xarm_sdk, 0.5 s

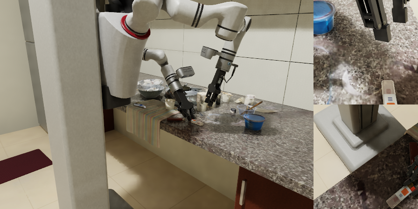R 293 -264 115, -25 18 -95, 58 81 0, 38. L 284 -177 19, 1 -65 -76, -100 -1 0, 18. Camera -488 -842 404, 62 73 -31, 76 -65 0
right.set_servo_cartesian([293.3, -263.7, 115.3, 180.0, -18.0, 144.3])
right.set_gripper_position(514)
left.set_servo_cartesian([283.5, -177.3, 19.2, 179.6, -40.2, -89.0])
left.set_gripper_position(250)

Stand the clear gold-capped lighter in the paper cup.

right.set_servo_cartesian([293.3, -263.4, 115.2, 180.0, -17.9, 144.3])
right.set_gripper_position(509)
left.set_servo_cartesian([285.2, -172.0, 38.8, 175.4, -40.1, -82.2])
left.set_gripper_position(69)
